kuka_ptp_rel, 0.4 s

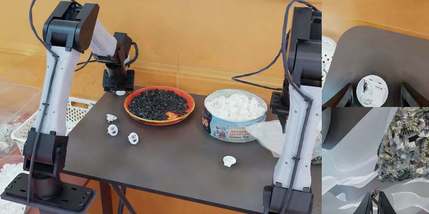R joints 1 101 73 -60 0 3, 326 -255 86, 5 0 -100, -4 -100 0, 9. L joints 1 126 81 -11 -8 -11, 525 291 14, 55 15 -82, 25 -97 0, 52. Camera -563 -185 648, 82 25 -51, 29 -96 0

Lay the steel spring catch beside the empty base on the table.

R: PTP_REL {A1 7.41, A2 -7.27, A3 -8.68, A4 1.21, A5 1.39, A6 7.12}
R: GRIP(0.0)
L: PTP_REL {A1 0.00, A2 0.07, A3 0.06, A4 0.00, A5 -0.01, A6 -0.02}
L: GRIP(52.6)
